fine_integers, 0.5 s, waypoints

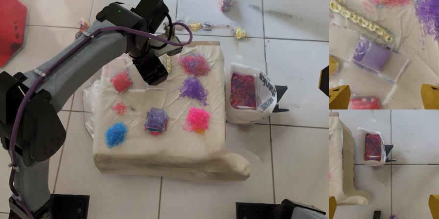R 278 -359 292, 45 -1 -89, -2 -100 0, 93. L 400 43 88, 14 -19 -97, -85 -52 -2, 69. Camera 70 -11 716, 31 2 -95, 4 -100 -1
27849,-35930,29229,30485,-295,7333,9300,40038,4345,8812,26392,-14829,3213,6919

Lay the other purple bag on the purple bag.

27841,-35919,29245,30486,-293,7340,9300,42587,4704,6522,23187,-18711,2726,6930
